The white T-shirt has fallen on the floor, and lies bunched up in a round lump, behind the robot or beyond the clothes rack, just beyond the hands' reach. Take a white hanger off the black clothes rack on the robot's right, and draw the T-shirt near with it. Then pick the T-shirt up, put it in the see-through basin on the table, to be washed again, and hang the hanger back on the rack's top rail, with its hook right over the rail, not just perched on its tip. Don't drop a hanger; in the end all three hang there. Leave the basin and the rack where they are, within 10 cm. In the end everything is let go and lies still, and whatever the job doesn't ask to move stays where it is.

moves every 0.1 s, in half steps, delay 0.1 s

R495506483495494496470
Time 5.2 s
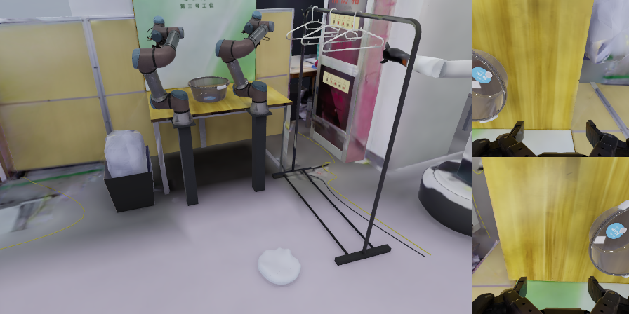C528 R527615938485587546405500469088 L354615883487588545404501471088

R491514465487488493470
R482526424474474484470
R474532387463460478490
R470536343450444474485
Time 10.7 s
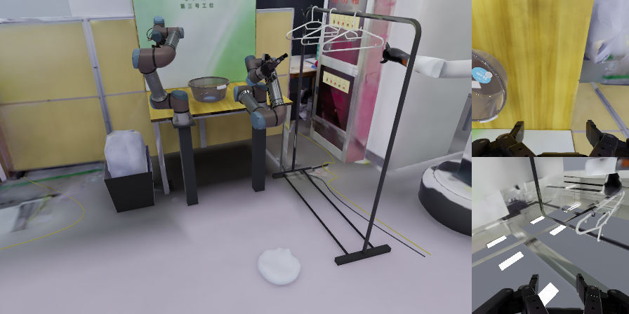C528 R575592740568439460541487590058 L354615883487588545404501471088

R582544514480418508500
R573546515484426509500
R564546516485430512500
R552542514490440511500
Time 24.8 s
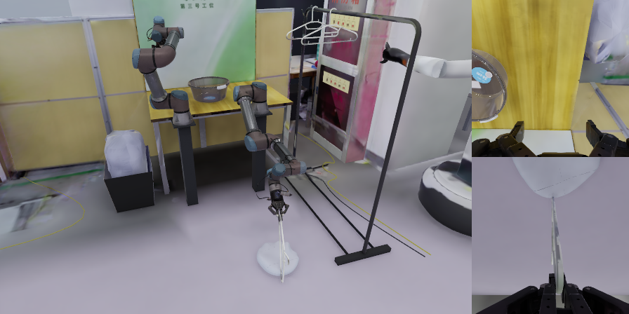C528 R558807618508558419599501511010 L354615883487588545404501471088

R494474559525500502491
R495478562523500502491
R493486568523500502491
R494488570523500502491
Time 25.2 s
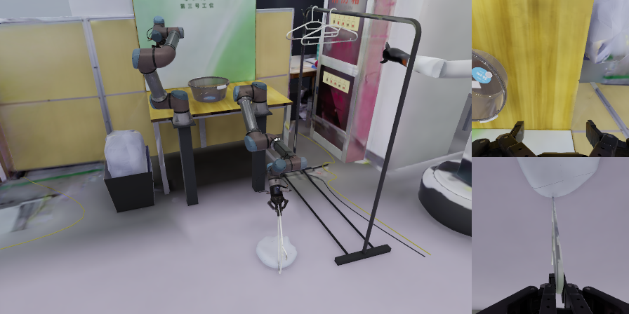C528 R557804625507566425599501511010 L354615883487588545404501471088

R494490572523500502491
R493492574523502502491
R493494568520502503491
R493496561518502502491
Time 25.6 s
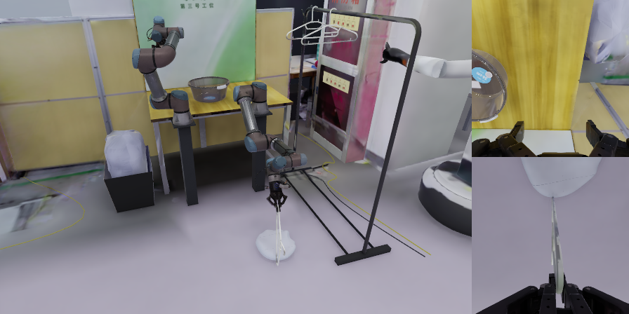C528 R556803633507573432599501510010 L354615883487588545404501471088

R495498543512500502491
R496498528508500501491
R497498516
R499500508
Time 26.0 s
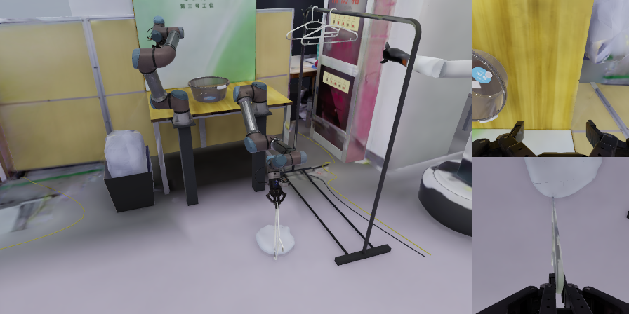C528 R556802638506576435599501510010 L354615883487588545404501471088

hold
hold
hold
hold
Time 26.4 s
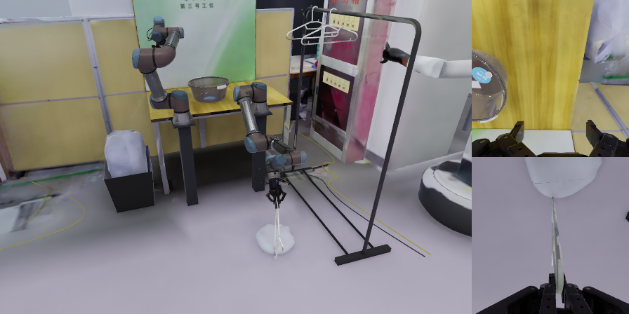C528 R556802639506577436599501510010 L354615883487588545404501471088

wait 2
R499480496498500499491
R501460490496500499491
R503414486492500497491
R503372484489500496491
R510326489484498490491
R515294499482496485491
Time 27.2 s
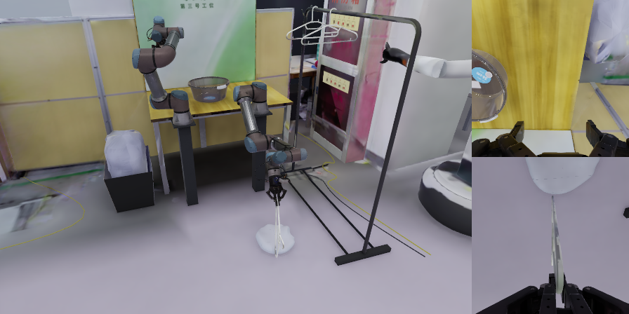C528 R556792638507575434599500511010 L354615883487588545404501471088

R528274512480492474491
R539264522478488465491
R549264534475484455491
R559266544476480449491
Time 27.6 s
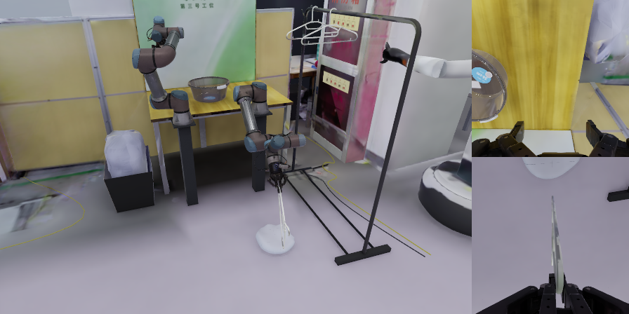C528 R560766639518567428598489515010 L354615883487588545404501471088

R565272555474476446491
R569276563473474444491
R569284569473470444491
R570290573471468445491
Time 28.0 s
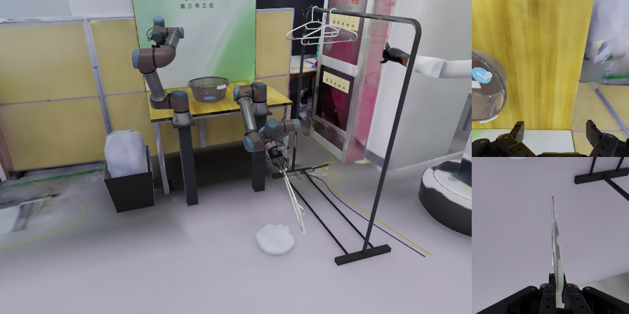C528 R568739646539553425592469526010 L354615883487588545404501471088

R569296580471466445491
R570300584470466447491
R569302588469464449491
R567306592469462451491
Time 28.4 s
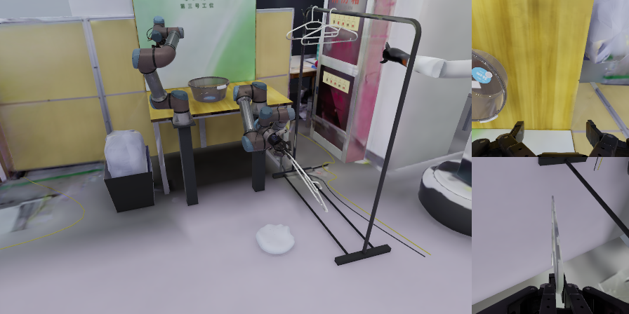C528 R577715655560533427578454543010 L354615883487588545404501471088

R566308595468460453491
R565308597467460455491
R564308601467458456491
R563308605464458458491
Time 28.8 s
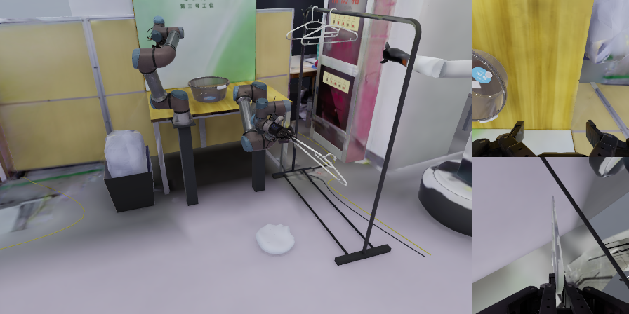C528 R585692666575510435559447560010 L354615883487588545404501471088

R563306609463456460491
R562306613461456461491
R562302617460454463491
R561302621458454464491
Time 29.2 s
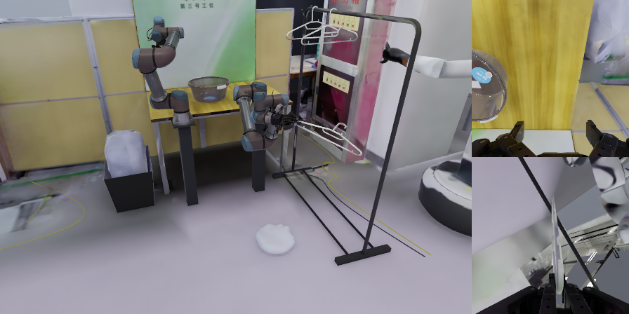C528 R592669679585487450538449577010 L354615883487588545404501471088

R557298626456454468491
R556296630454454467491
R553294633454454469491
R552292635454454469491
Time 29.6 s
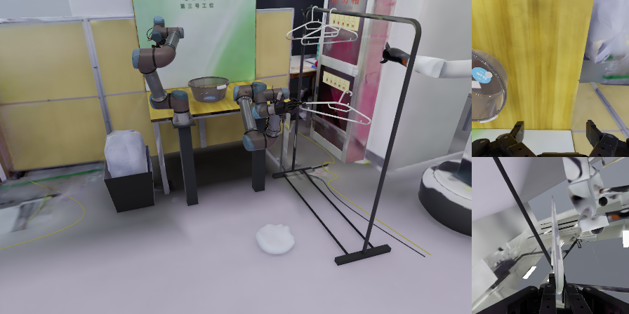C528 R599645693590467471515460591010 L354615883487588545404501471088

R549292638453454471491
R545290637453456471491
R541290635453456471491
R538288634453458471491
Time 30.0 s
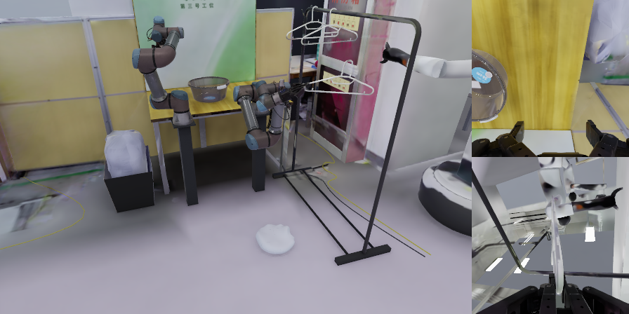C528 R605620709588452495493478597010 L354615883487588545404501471088

R531282621459462473491
R526276607464466477491
R521274579474476482491
R518276557483484488491
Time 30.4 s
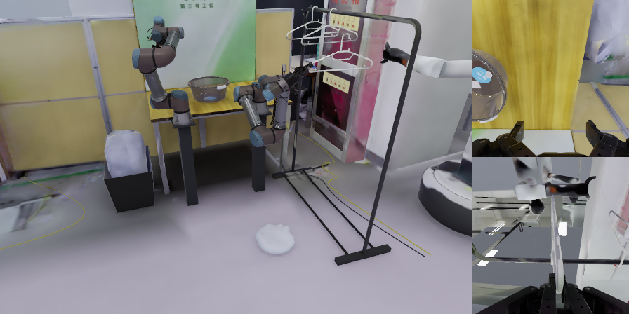C528 R609594723581444517476496597010 L354615883487588545404501471088

R524300540490492492491
R532324530495496496491
R540372525
R545412522
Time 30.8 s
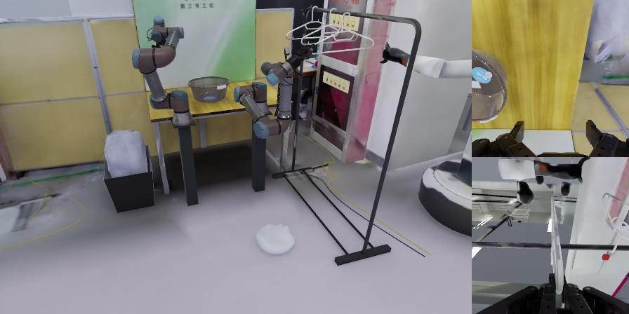C528 R612571727579443522473500596010 L354615883487588545404501471088

R535446516
R523470512
R514482507
R507490505
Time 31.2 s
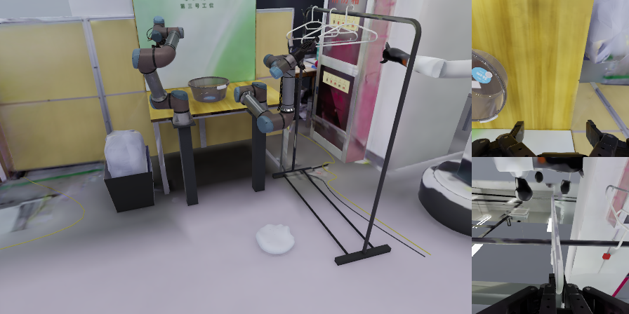C528 R616566729579443522473500596010 L354615883487588545404501471088

R503492503
R501494503
R499496502
hold
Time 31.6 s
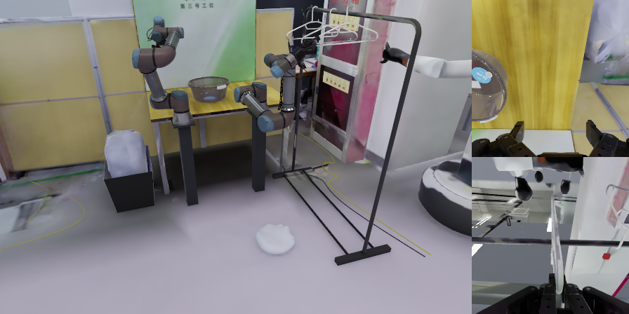C528 R617565729579443522473500596010 L354615883487588545404501471088

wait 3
R516500503
R530500506
R547500510
R560500515
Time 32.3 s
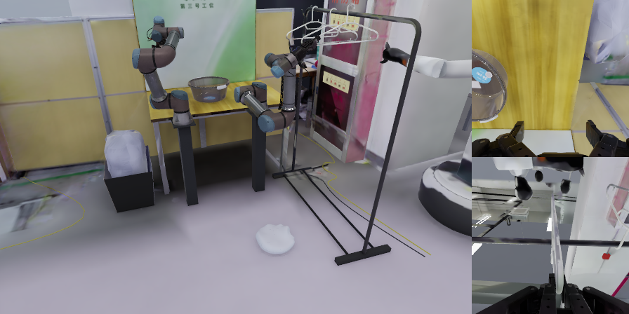C528 R619565730579443523473501596010 L354615883487588545404501471088

R568504518
R572508519
R556526516
R539544510
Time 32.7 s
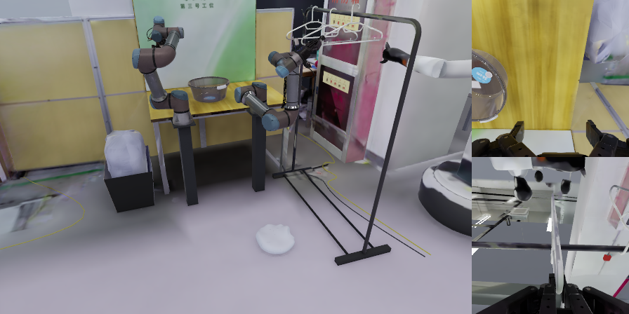C528 R627565732579443523473501596010 L354615883487588545404501471088

R523552506
R512560502
R506546500
R503532499
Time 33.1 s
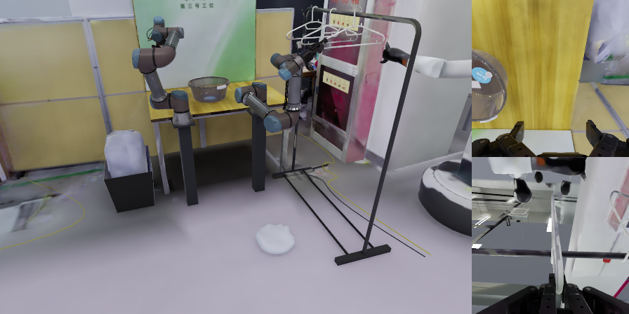C528 R629571733579443523473501596010 L354615883487588545404501471088

R501520498
R501512498
R501508498
R501506498
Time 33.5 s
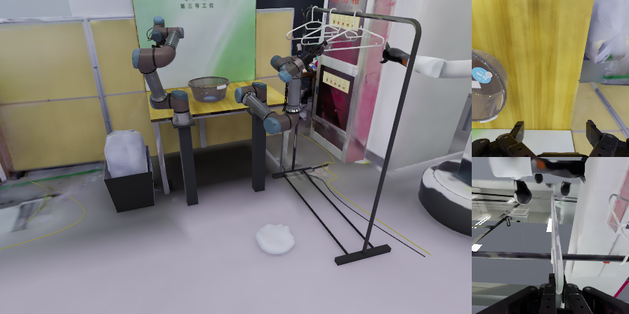C528 R629573733579443523473501596010 L354615883487588545404501471088

R501504498
hold
hold
hold
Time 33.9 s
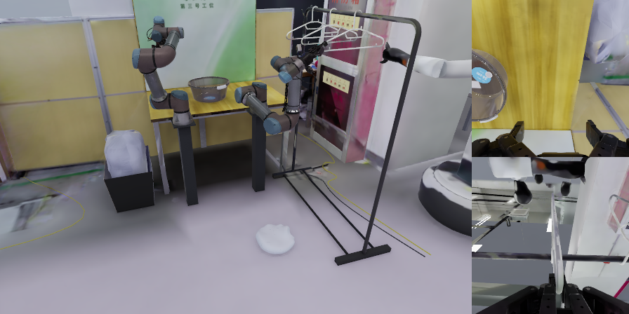C528 R630573733579443522473500596010 L354615883487588545404501471088

R500500500500498500526
R500500500500498500526
R500500500500498500526
R498500499500500500526
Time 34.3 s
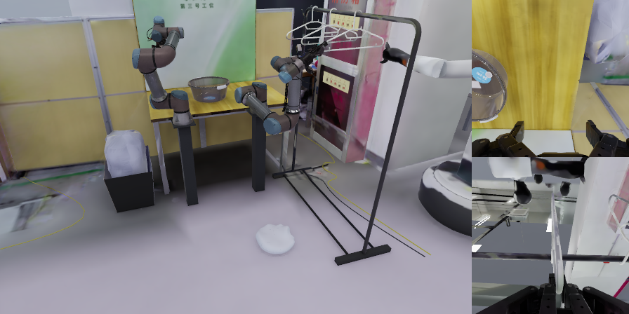C528 R630573733579443523472501596021 L354615883487588545404501471088

R498502499500500500515
hold
R486518493
R472534488
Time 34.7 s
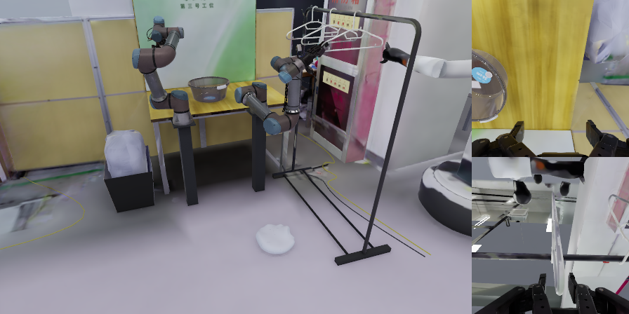C528 R629574732579443523472500596035 L354615883487588545404501471088

R451558483
R433578480
R434578483
R439570487
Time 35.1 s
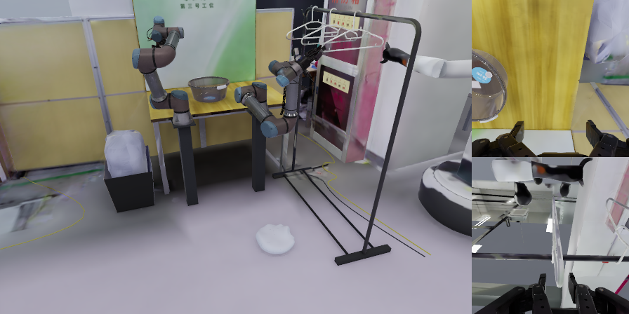C528 R623581730579443523472500596035 L354615883487588545404501471088

R456550493
R472530496
R484516498
R492508499
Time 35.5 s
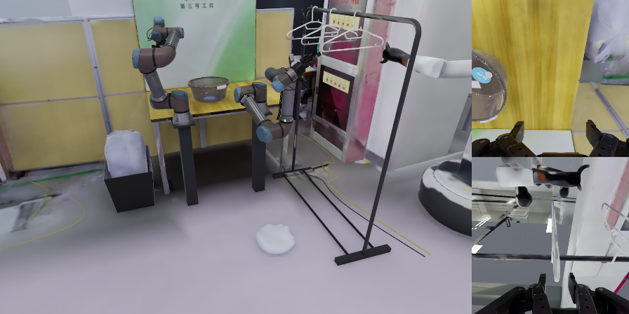C528 R618587729579443523472500596035 L354615883487588545404501471088

R496502501
hold
hold
hold
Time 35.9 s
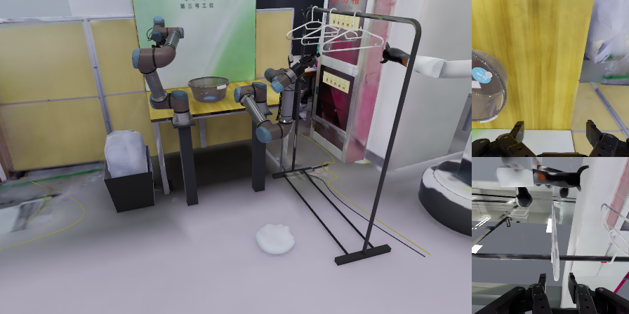C528 R618587729579443523472501596035 L354615883487588545404501471088

hold
R492516497
R486534493
R470576483502502501500
R458610475505504504500
R448650461511508506500
R441680450516512510500
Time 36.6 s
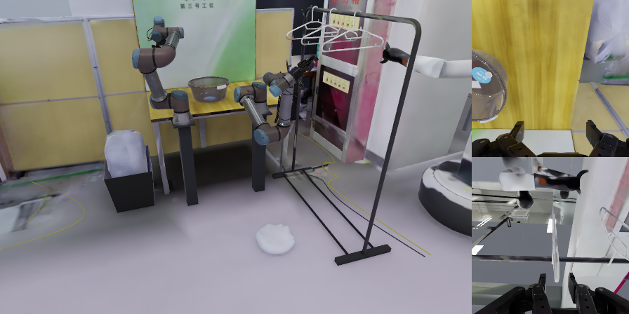C528 R614597727579443521473499596035 L354615883487588545404501471088

R443702440523518514500
R445714434528522516500
R450722431531526520500
R453726430535530521500
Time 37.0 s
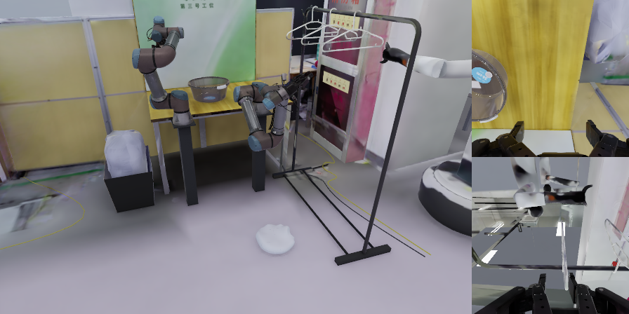C528 R607621719584446510481488597035 L354615883487588545404501471088

R457730430539532522500
R459732428543536524500
R461732429544538526500
R463732430546540527500
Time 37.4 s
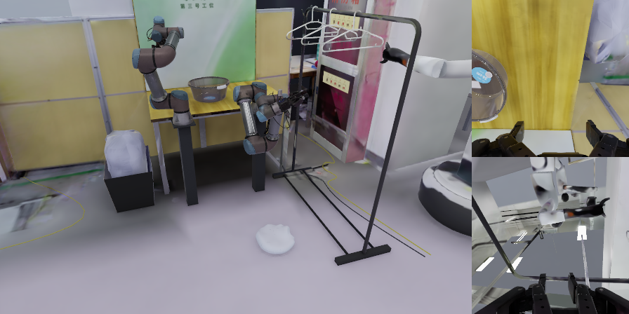C528 R602649710588454490496471596035 L354615883487588545404501471088

R463734430547540529500
R463736432548542532500
R462736434547544536500
R461738435546544537500
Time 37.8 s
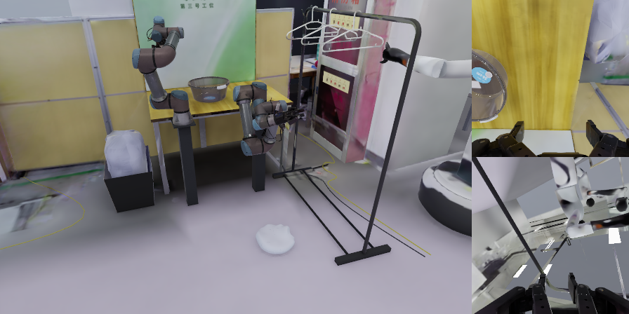C528 R598676702589469467517454587035 L354615883487588545404501471088

R458740439545544541500
R456742440546544544500
R454742444545544548500
R451742447544544549500
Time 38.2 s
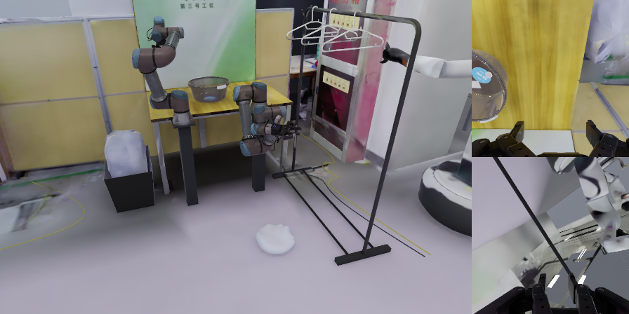C528 R593705694584492446541444572035 L354615883487588545404501471088

R452742451541542553500
R448742454540542556500
R445742457536540559500
R444742461536538561500
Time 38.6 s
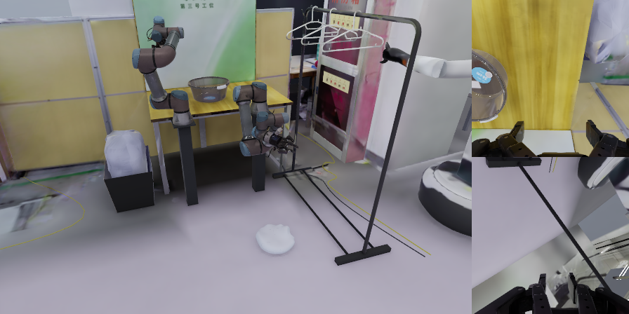C528 R587733688572520433564444552035 L354615883487588545404501471088

R442742465535534563500
R441742469532532564500
R444742474531528564500
R445742476529524563500
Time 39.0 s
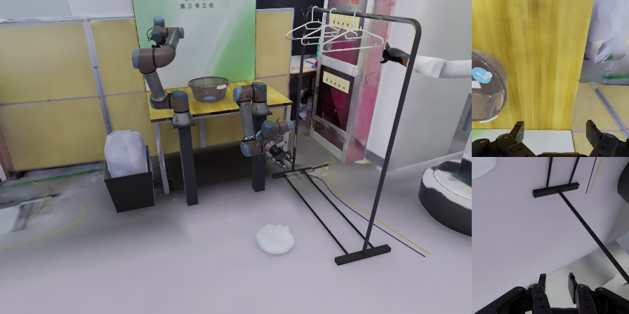C528 R580762683553546428584457534035 L354615883487588545404501471088

R447742481526520560500
R448742484524518557500
R451742489522516552500
R453742494521514550500
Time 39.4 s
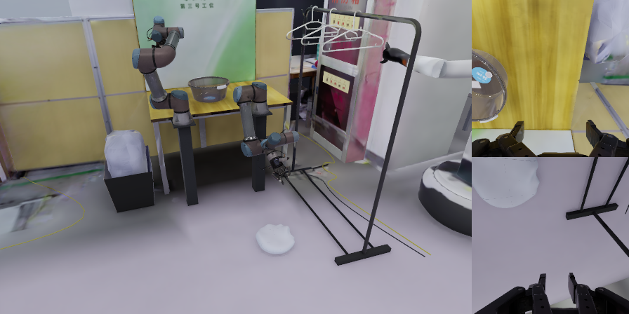C528 R574791680533564431594476523035 L354615883487588545404501471088

R458742498518510545500
R463744504515508541500
R468736506512506532500
R474726508510504527500
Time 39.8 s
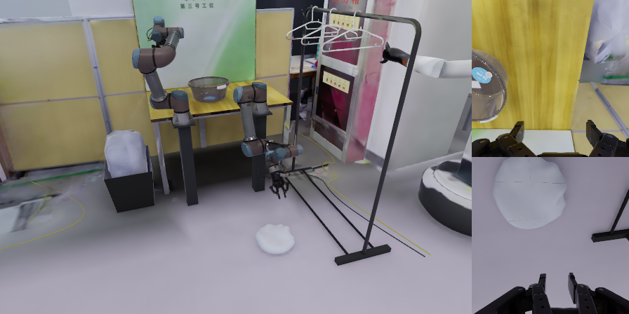C528 R569820679517573434598492517035 L354615883487588545404501471088

R480700510506504519500
R485676512504502512500
R490640511502500507500
R494608511
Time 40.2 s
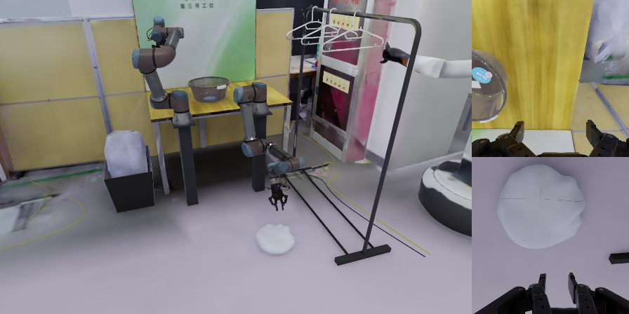C528 R566844680511576436599499516035 L354615883487588545404501471088

R497572508
R498544506
R499524504
R499514502
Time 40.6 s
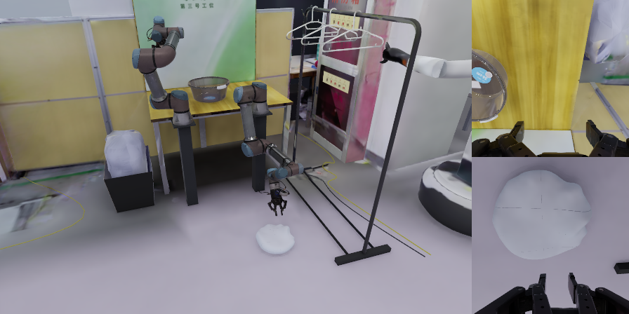C528 R566852681511576436599499516035 L354615883487588545404501471088

R499508502
R499504502
hold
hold
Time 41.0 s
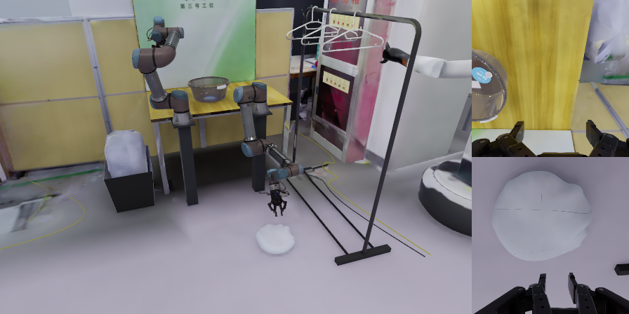C528 R566852681511576436599500516035 L354615883487588545404501471088

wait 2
R502522501502502501500
R504542501504502501500
R504584506508502503500
R506616506508500503500
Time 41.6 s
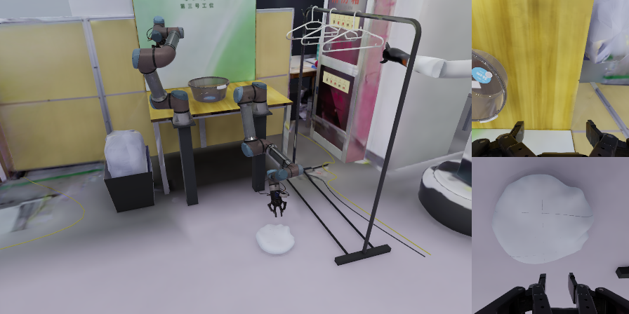C528 R566856682510577437599500516035 L354615883487588545404501471088

R503636510508500503500
R502644513508500501500
R500624513506500500500
R500602511
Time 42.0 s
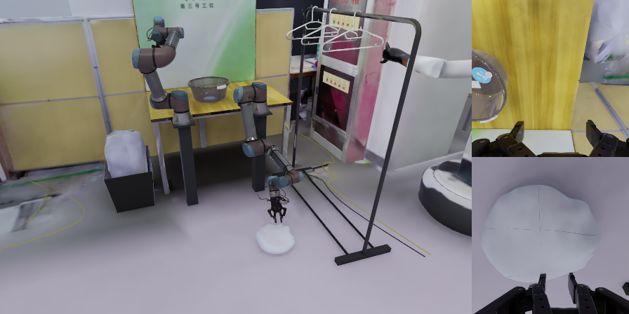C528 R566873684509580440599501516035 L354615883487588545404501471088

R500568506
R502540501
R503520499
R503506497
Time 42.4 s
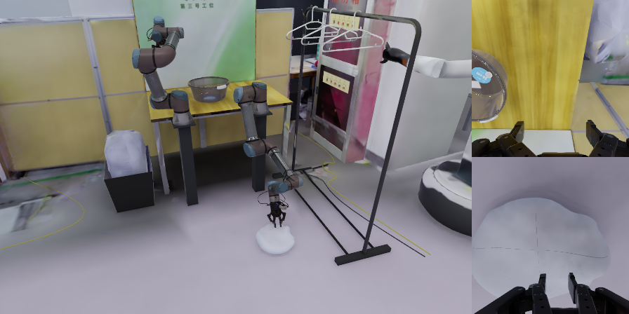C528 R565881685509580441599501516035 L354615883487588545404501471088

R504500495
R504498495
R504496495
R503498497
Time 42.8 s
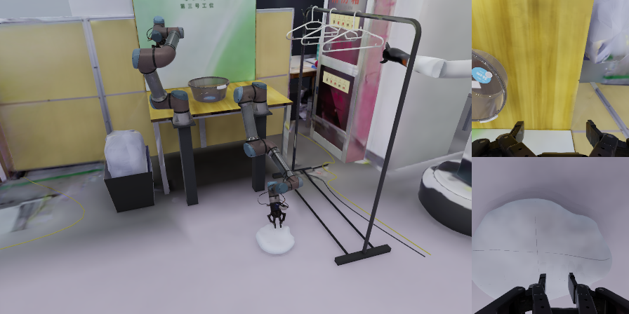C528 R566882685509580441599500516035 L354615883487588545404501471088

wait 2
R500502500
R500504500
R498506499
R498506499
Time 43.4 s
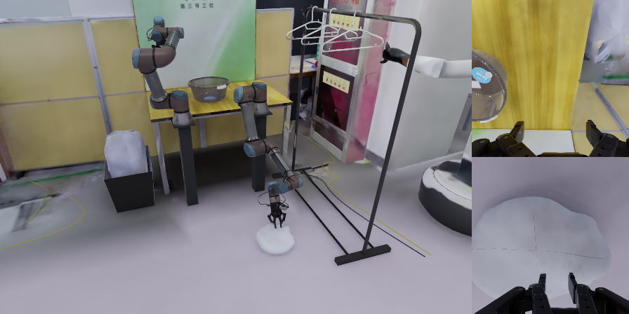C528 R566882684509580441599500516035 L354615883487588545404501471088

R498508499
R498506499
R498506499
R498506499
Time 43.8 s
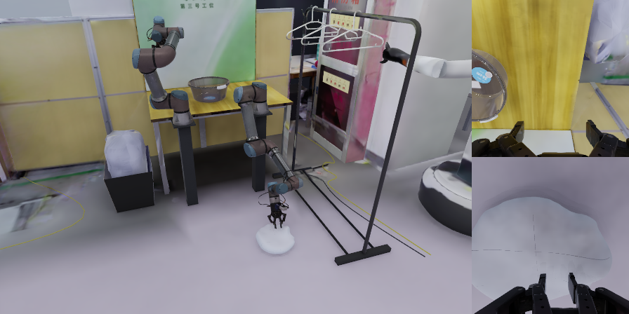C528 R566882684509580441599500516035 L354615883487588545404501471088

R498508499
R498508499
R498508499
R497508501
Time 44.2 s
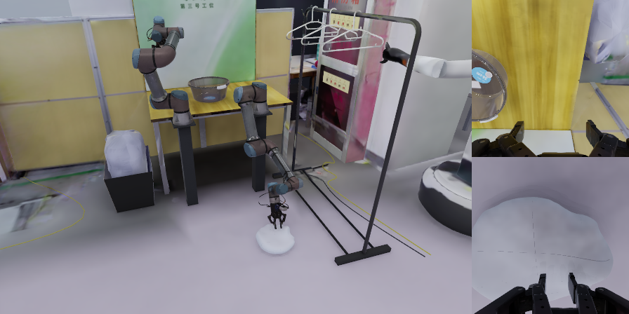C528 R566883684509580441599500516035 L354615883487588545404501471088

R497508501
R497508501
R497508501
R497508501
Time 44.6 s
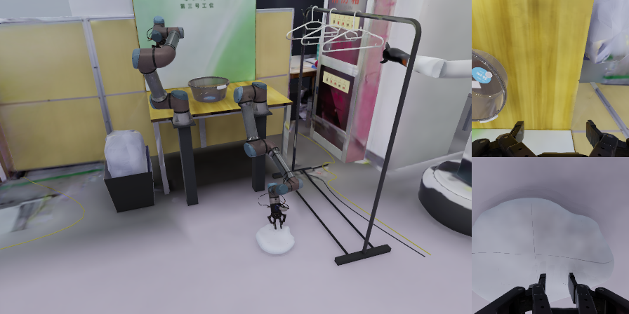C528 R566884684509580441599500516035 L354615883487588545404501471088

R497510501
R497508501
R497508501
R500500500
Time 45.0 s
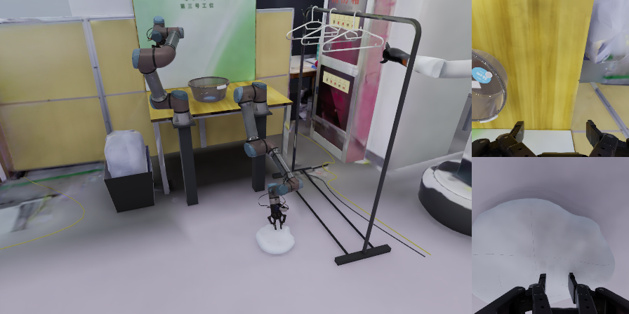C528 R566885684509580441599500516035 L354615883487588545404501471088

hold
hold
hold
R500500500500500500465
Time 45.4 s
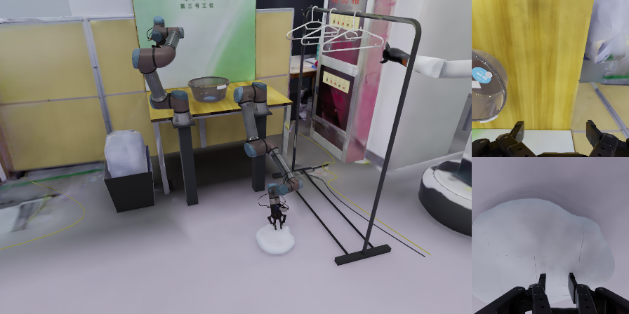C528 R566885684509580441599500516035 L354615883487588545404501471088

R500500500500500500465
R500502500500500500465
hold
R498502499500500500480
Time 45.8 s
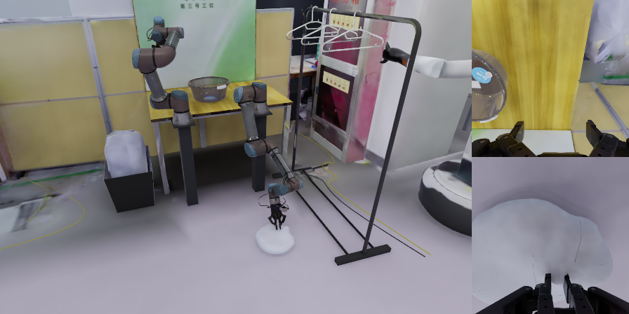C528 R566885684509580441599500516012 L354615883487588545404501471088

R498502499500500500488
hold
hold
hold
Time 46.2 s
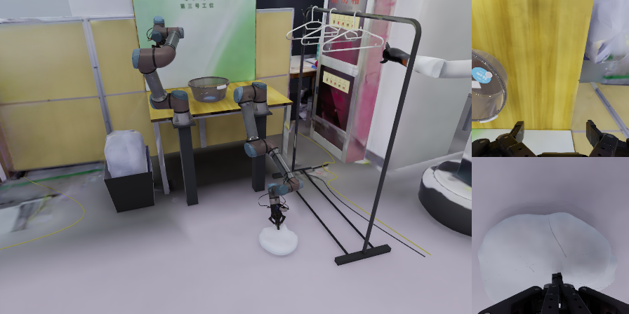C528 R566885684509580441599500516000 L354615883487588545404501471088

hold
hold
hold
hold
